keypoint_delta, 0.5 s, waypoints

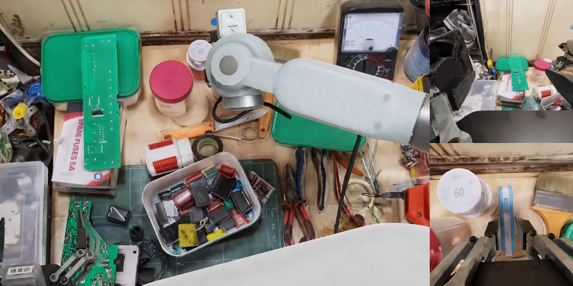R 24 1034 481, -3 93 37, 100 0 8, 25. L -235 806 170, -10 24 97, 99 -1 10, 101. Camera 1069, 0 95 32, 100 0 0

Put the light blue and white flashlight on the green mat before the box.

R499475491526500502477500498
